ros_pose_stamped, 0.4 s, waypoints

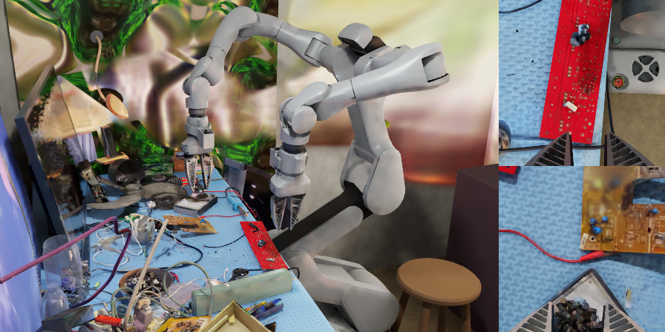R 522 -92 101, 3 10 -99, 99 13 4, 40. L 395 339 131, 1 -17 -98, -100 -4 0, 27. Camera 965 1626 817, -32 -88 -34, -94 34 0
right_pose: {position: {x: 0.5215, y: -0.0924, z: 0.1009}, orientation: {x: -0.658, y: -0.751, z: -0.047, w: 0.020}}
right_gripper: {position: 0.0401}
left_pose: {position: {x: 0.3954, y: 0.3388, z: 0.1308}, orientation: {x: 0.718, y: -0.690, z: 0.062, w: 0.061}}
left_gripper: {position: 0.0271}

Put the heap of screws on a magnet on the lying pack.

right_pose: {position: {x: 0.4921, y: -0.1727, z: 0.1050}, orientation: {x: -0.484, y: -0.874, z: -0.001, w: 0.040}}
right_gripper: {position: 0.0000}
left_pose: {position: {x: 0.3954, y: 0.3388, z: 0.1308}, orientation: {x: 0.718, y: -0.691, z: 0.062, w: 0.060}}
left_gripper: {position: 0.0275}
